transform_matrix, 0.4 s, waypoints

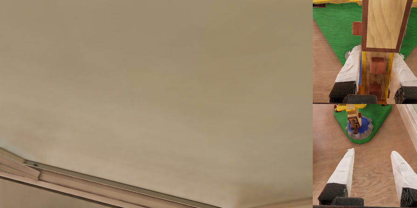R 228 -184 255, 10 89 -44, 96 -20 -18, 46. L 212 120 138, 10 49 -86, 98 -20 0, 31. Camera 521 97 952, -45 -9 -89, -19 98 0
right matrix: 0.251 0.962 0.103 0.228 0.404 -0.201 0.892 -0.184 0.880 -0.183 -0.439 0.255; gripper: 0.046
left matrix: 0.175 0.979 0.105 0.212 0.845 -0.204 0.494 0.120 0.505 0.002 -0.863 0.138; gripper: 0.031

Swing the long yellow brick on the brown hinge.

right matrix: 0.252 0.962 0.103 0.228 0.404 -0.201 0.892 -0.184 0.880 -0.183 -0.439 0.255
left matrix: 0.200 0.979 0.027 0.215 0.974 -0.202 0.107 0.132 0.111 0.005 -0.994 0.182; gripper: 0.000
